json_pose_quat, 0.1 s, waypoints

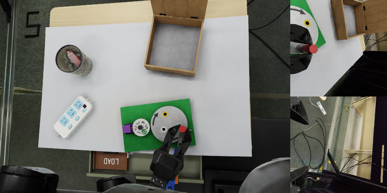R 486 -335 195, 79 22 -57, 27 -96 0, 92. L 121 224 94, 73 -33 -59, -41 -91 0, 20. Camera 147 216 865, 10 17 -98, 3 -99 -17
{"right": {"position": [0.486, -0.335, 0.195], "rotation": [0.064, -0.878, -0.121, -0.459], "gripper": 0.092}, "left": {"position": [0.121, 0.224, 0.094], "rotation": [0.094, 0.873, -0.188, 0.440], "gripper": 0.020}}

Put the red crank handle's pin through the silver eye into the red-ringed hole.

{"left": {"position": [0.122, 0.223, 0.087], "rotation": [0.093, 0.872, -0.194, 0.440], "gripper": 0.005}}
